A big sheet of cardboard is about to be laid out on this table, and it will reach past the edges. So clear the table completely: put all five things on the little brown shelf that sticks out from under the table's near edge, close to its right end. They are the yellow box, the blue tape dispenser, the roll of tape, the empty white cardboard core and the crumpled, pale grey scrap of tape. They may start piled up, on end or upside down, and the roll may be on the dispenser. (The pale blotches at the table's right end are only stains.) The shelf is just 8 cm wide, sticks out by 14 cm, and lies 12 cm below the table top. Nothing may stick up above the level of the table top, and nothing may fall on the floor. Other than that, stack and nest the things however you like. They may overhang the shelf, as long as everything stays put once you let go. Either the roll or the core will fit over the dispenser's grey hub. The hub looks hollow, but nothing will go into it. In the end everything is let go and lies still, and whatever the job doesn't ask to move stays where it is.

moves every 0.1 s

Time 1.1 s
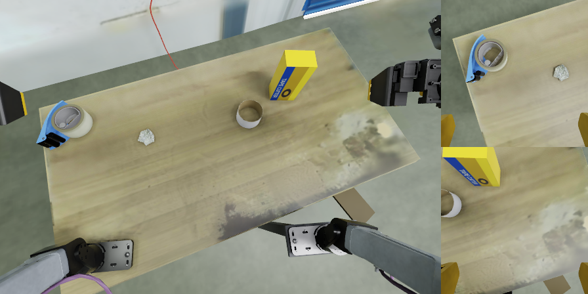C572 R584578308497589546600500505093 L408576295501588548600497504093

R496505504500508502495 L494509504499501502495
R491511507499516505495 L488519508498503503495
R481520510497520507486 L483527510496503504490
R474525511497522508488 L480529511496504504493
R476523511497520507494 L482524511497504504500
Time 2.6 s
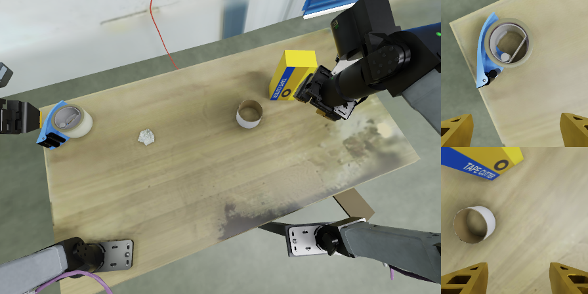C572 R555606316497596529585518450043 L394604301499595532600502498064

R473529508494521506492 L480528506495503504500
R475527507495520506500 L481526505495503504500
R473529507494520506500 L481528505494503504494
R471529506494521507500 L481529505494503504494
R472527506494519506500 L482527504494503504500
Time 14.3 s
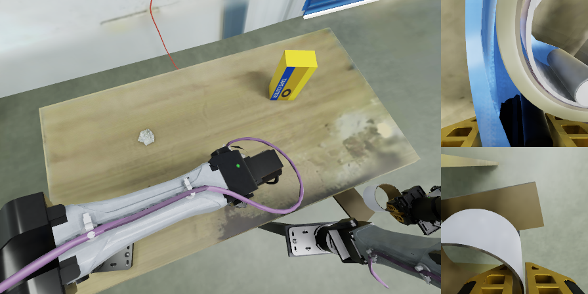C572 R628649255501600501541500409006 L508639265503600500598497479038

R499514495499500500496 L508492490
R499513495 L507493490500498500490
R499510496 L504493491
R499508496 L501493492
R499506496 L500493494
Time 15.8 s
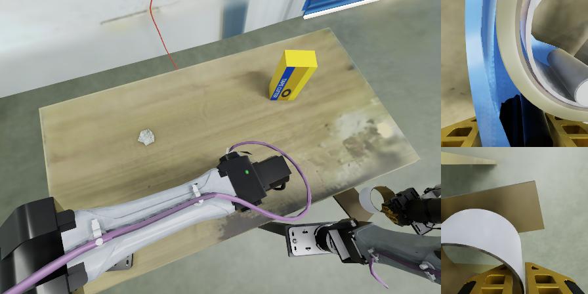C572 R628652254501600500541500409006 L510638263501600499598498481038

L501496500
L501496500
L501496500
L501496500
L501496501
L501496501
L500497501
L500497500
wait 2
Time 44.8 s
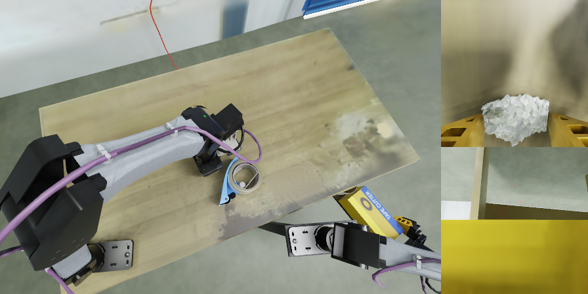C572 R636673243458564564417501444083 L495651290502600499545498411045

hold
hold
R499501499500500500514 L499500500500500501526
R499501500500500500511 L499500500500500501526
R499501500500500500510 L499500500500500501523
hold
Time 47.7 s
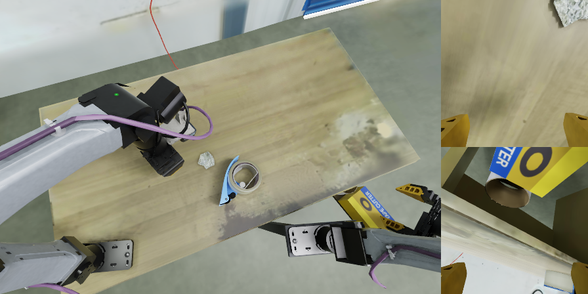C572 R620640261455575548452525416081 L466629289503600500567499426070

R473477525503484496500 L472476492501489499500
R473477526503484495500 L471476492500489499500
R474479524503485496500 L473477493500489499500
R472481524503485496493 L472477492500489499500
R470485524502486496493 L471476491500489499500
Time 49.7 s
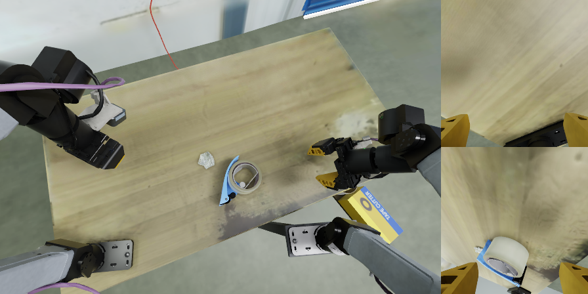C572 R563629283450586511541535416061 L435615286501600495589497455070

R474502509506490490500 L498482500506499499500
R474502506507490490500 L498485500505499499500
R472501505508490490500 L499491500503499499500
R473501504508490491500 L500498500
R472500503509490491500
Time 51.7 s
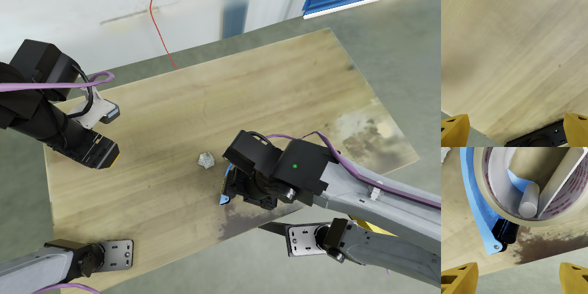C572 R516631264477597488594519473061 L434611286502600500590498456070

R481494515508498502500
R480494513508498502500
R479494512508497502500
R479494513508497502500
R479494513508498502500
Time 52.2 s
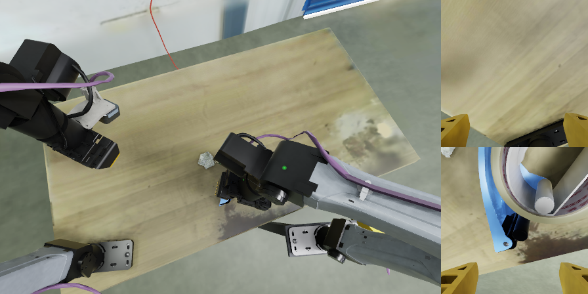C572 R513631263478597488595519477061 L434611286502600500590498456070

R483495514507499502500
R486495514507500502500
R488495515507500502500
R488495515507500502500
R488495515507500502500
R488495514507500502500
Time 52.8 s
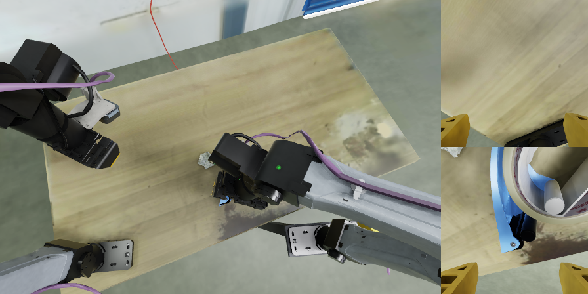C572 R511630264478597490596519478061 L434611286502600500590498456070

R490496512506500502500
R493497509505500502500
R495499505503500502500
R496499503
R497499501
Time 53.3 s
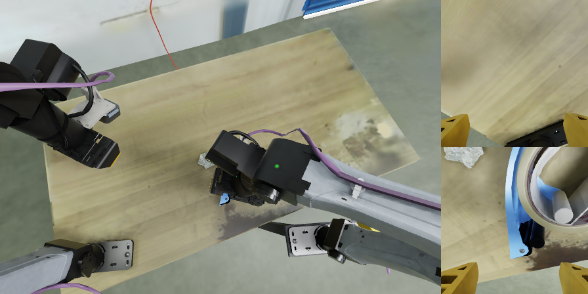C572 R510629266477597494596521479061 L434611286502600500590498456070

hold
hold
hold
hold
R500507497498499497500
R500515494496498494500
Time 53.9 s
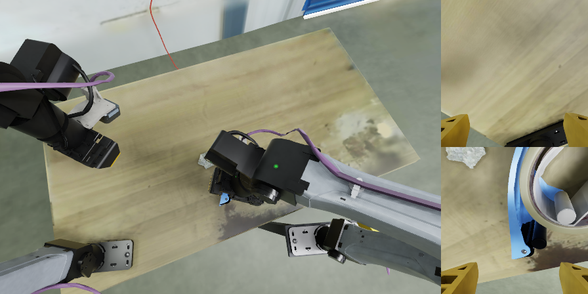C572 R509630266478597494596520480061 L434611286502600500590498456070

R500523492495498491500
R501525492494498491500
R501521494496499492500
R501517496496499494500
R500513497497500495500
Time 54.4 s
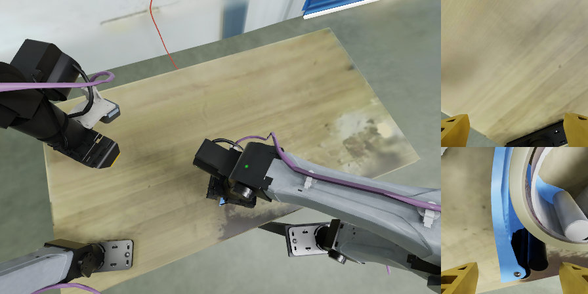C572 R509639264489599488598509482061 L434611286502600500590498456070

R501512497497500495500
R501510497497500495500
R502507497498500496500
R503507497498500496500
R504508497498500496500
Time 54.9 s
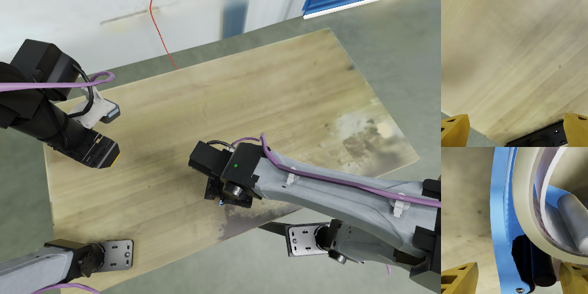C572 R508642263492599486598505482061 L434611286502600500590498456070

R504510497497500495500
R504509497497500496500
R503505497498500497500
R503502497
R503501497
R504501498
R504501498
R504501498
R504501498
R504501498
R504501498
R503500498
R503500498
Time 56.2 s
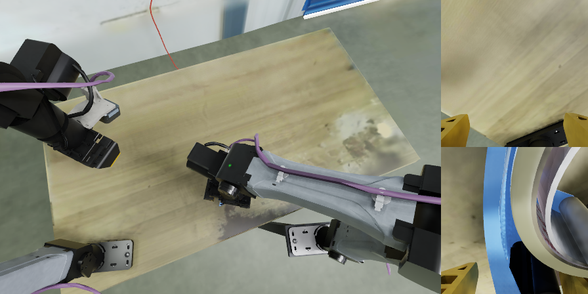C572 R508645263495599484598502483061 L434611286502600500590498456070

R503500498
R502500499
hold
hold
hold
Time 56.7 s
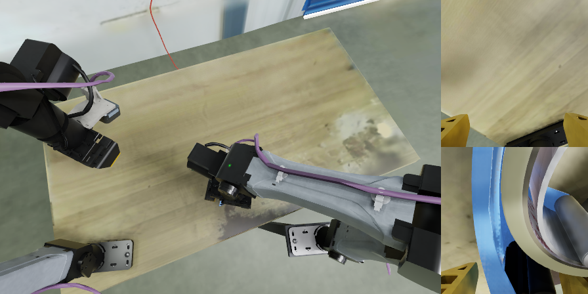C572 R509645262496599484598501483061 L434611286502600500590498456070

hold
R501500499500500499460
R503500499500500499460
R504494498499501498460
R504489498499500498462
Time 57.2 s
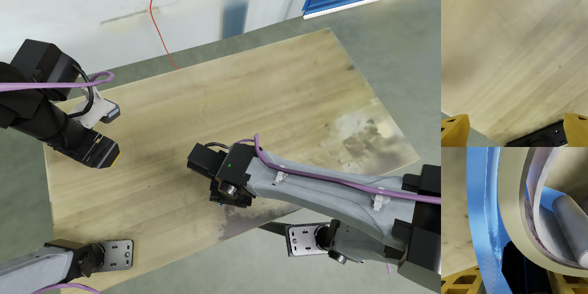C572 R509645262497599483598500483039 L434611286502600500590498456070

R504480498499500499462
R501472499500499500462
R504468503501496502490
R508465506502492504490
R523471511502490504490
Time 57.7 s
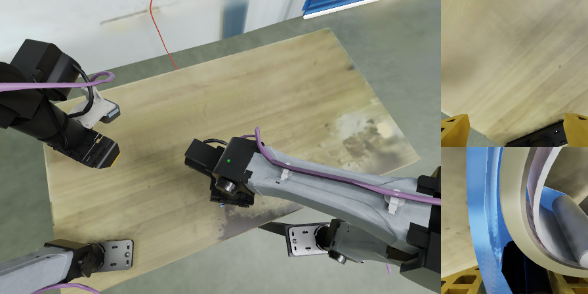C572 R511639262500598482599497487039 L434611286502600500590498456070

R535477515502490504490
R543484518502490503490
R549491515502489501490
R551495512501487499490
R550496514502486500490
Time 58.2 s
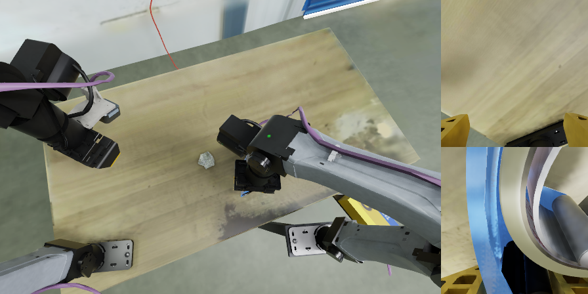C572 R525635269499598481600500494039 L434611286502600500590498456070

R536495510503489500490
R536496510504488500490
R539496511504488500490
R546496513503487500490
R538496511503490499490
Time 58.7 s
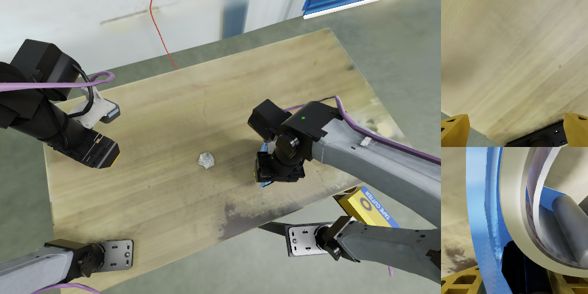C572 R539634276499598481600501502039 L434611286502600500590498456070

R537496510503489499490
R539497509503488499490
R546497511503487500490
R538496508503490499490
R537497504503488498490
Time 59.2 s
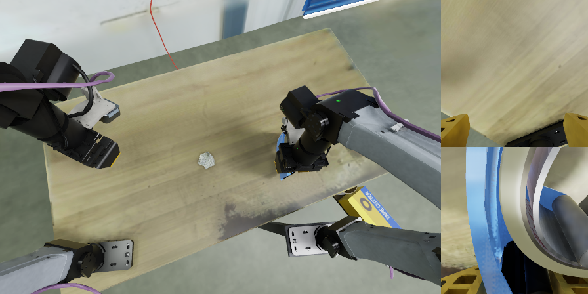C572 R552634281501598482600501510039 L434611286502600500590498456070

R540497501503487499490
R547497500502487499490
R539496500503490498490
R537497496502488498490
R538498492502486498490
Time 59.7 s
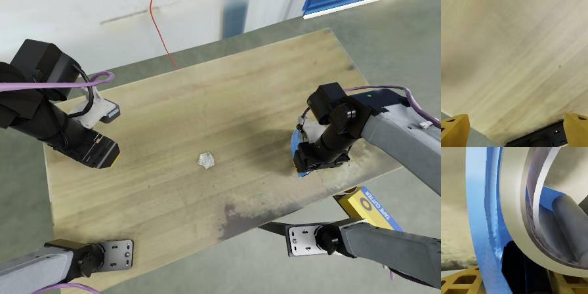C572 R565634282502598482598502519039 L434611286502600500590498456070

R546498490502487499490
R537497492502490498490
R536497490502488498490
R537498488502487498490
R544498485502487498490
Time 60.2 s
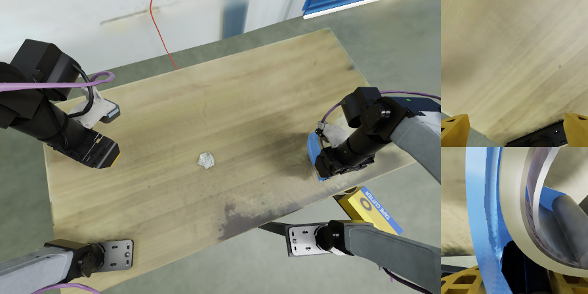C572 R580634280502598482597502526039 L434611286502600500590498456070

R535497488502489497490
R533498487502487497490
R535499485502486498490
R542499481502487498490
R533498486503489497490
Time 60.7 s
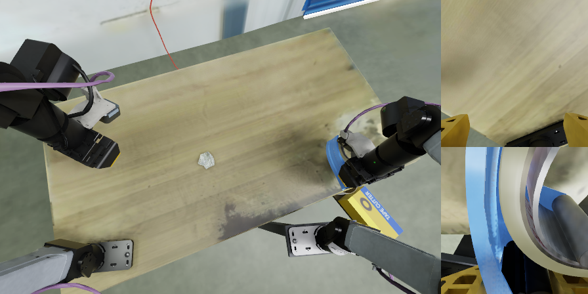C572 R595634274503598482595503532039 L434611286502600500590498456070

R530500485503487497490
R530502483503486497490
R537504478504487497490
R529502485504489496490
R528503484504487495490
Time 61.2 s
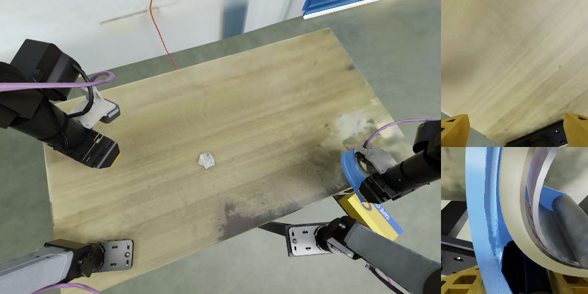C572 R605635266504598482591504540039 L434611286502600500590498456070

R529505481504486495490
R534507474504487496490
R528504481504489495490
R528504483503487494490
R530504481503486494490
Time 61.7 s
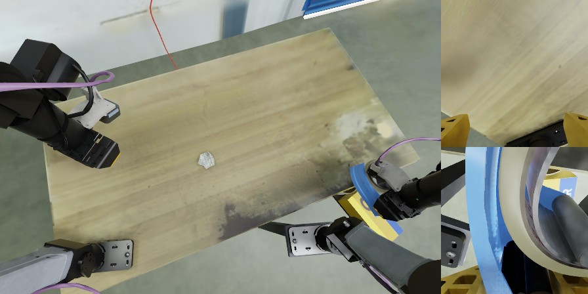C572 R615637257505598483588504548039 L434611286502600500590498456070

R534506474503488494490
R528504481503490494490
R526504482502489494490
R524504483502490495490
R523506481502493496490
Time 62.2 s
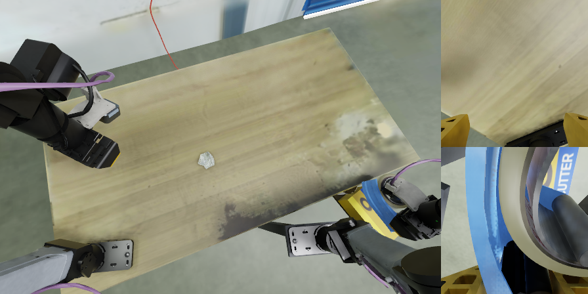C572 R624638247508598484585502553039 L434611286502600500590498456070

R521506483501494497490
R518506488501494497490
R515504493502494496490
R514502494502496495490
R513501495502497495490
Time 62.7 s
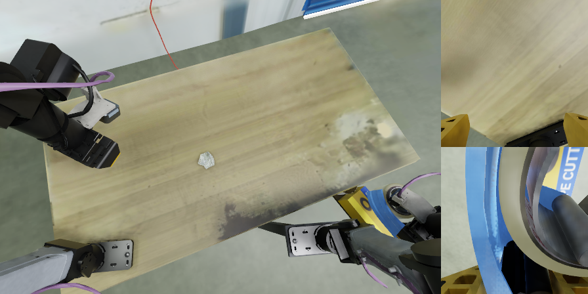C572 R628640241507598484583503555039 L434611286502600500590498456070

R512502495502498496490
R512502494502498497490
R513502495502498496490
R513501495502498496490
R513499498502498495490
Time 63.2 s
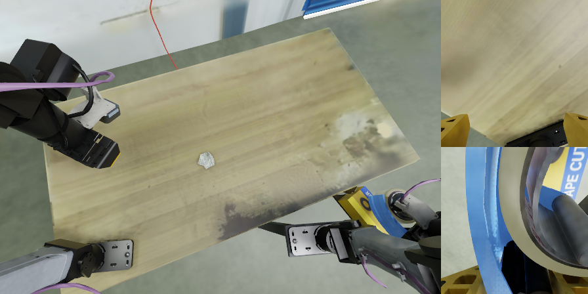C572 R629641238506598483583504556039 L434611286502600500590498456070

R512498500502498495490
R511498502502499495490
R510497502502499495490
R510497502502499495490
R510497502503499494490
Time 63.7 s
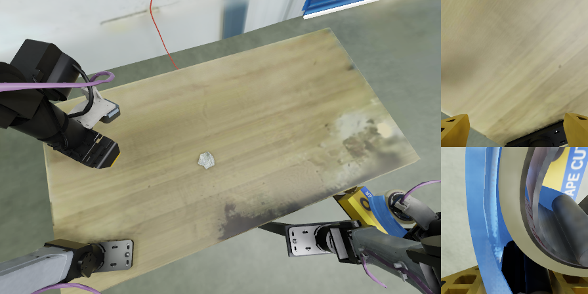C572 R629641238506598483582504557039 L434611286502600500590498456070

R509497502502500495490
R507497502502500496490
R504497502502500497490
R502497502
R501498501
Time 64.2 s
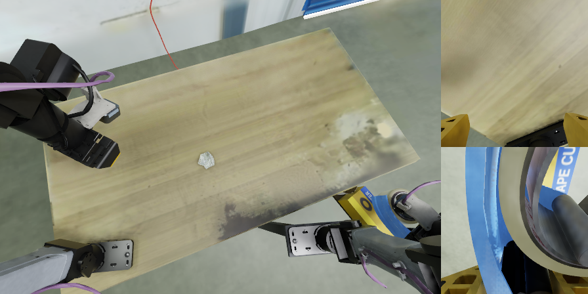C572 R631641238510598485582500557039 L434611286502600500590498456070

hold
hold
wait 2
R504507499500500499490
R508514498500500497490
R507524499
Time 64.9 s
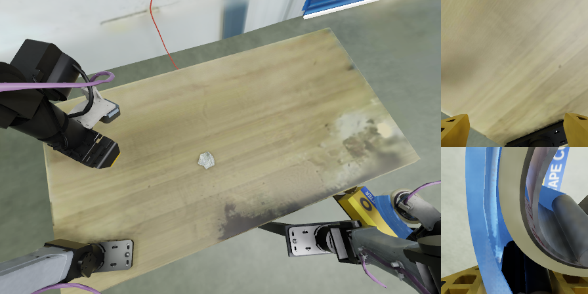C572 R634641238514598486583496556039 L434611286502600500590498456070

R502533499
R498537500
R497533501
R499527502
R499523502500500501490
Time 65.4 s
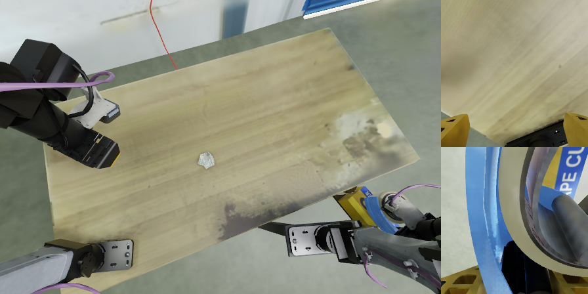C572 R633651238514598486582496556039 L434611286502600500590498456070

R497520502
R495519501
R493518502499500503490
R492518501499500504490
R491518501499500504490
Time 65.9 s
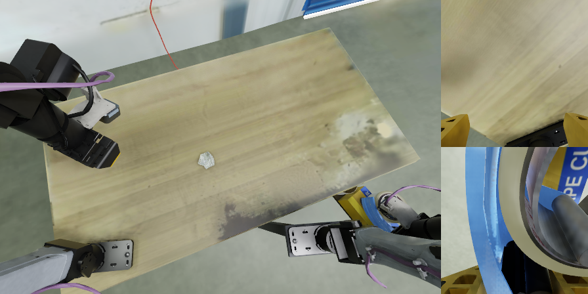C572 R634656238514598486582496556039 L434611286502600500590498456070

R490517501499500504490
R490514501499500504490
R491512501499500504490
R492510501499500504490
R491510501499500504490
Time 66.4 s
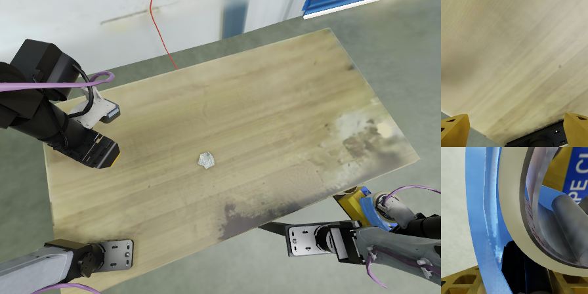C572 R634657238514598486582496556039 L434611286502600500590498456070

R491509501499500504490
R491509501499500504490
R491508500499500504490
R494505500
R497502500
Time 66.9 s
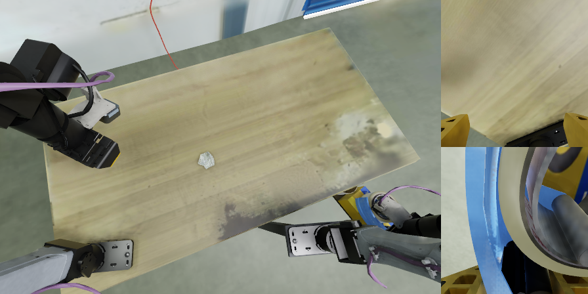C572 R632659238511598486582499557039 L434611286502600500590498456070

hold
hold
hold
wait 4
R499500499500500500522
R499500499500500500522
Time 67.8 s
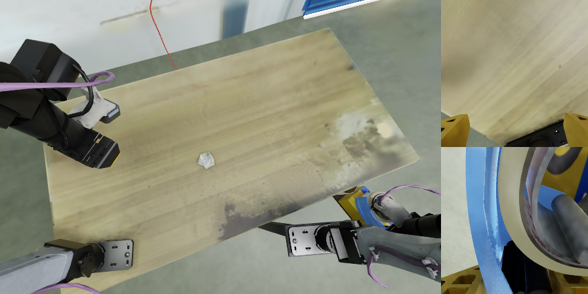C572 R632659238510598486583499556049 L434611286502600500590498456070

R499500499500500500520
hold
hold
hold
R500494499500500496500
R501488499501500493500
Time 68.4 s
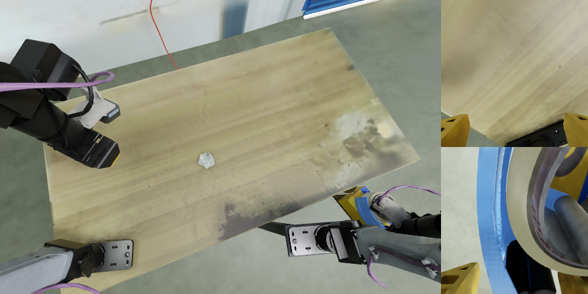C572 R631659238511598486583499556059 L434611286502600500590498456070

R502482500502500489500
R504478500502500486500
R500479499502501487500
R496481498502502489500
R491478498501508492500
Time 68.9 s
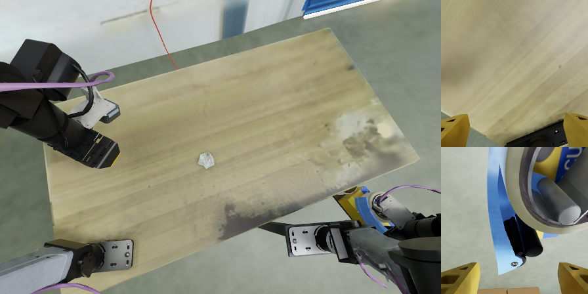C572 R631651238528595489581483556059 L434611286502600500590498456070

R485476499501514496500
R481468516502520500500
R480461531502524502500
R482462538502525502515
R481469533502527501515
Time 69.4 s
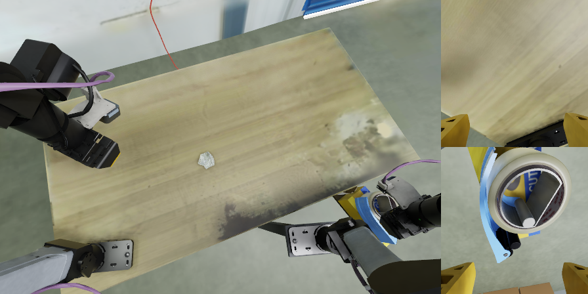C572 R626640251528595490588478542070 L434611286502600500590498456070

R476480526501528503507
R481487513499523503500
R482489516500522502500
R481491520500521502500
R476492530500519502500
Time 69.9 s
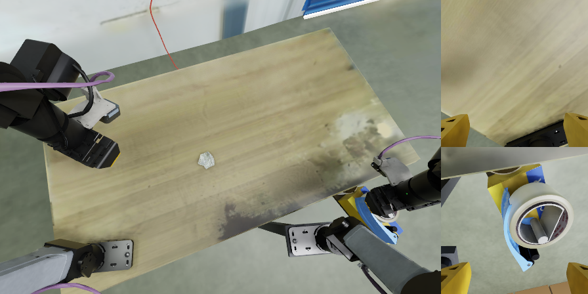C572 R616637261520597485596484524074 L434611286502600500590498456070

R484492522501516501500
R482492522501518501500
R478493524502519502500
R472493533502519504500
R478494525502516503500
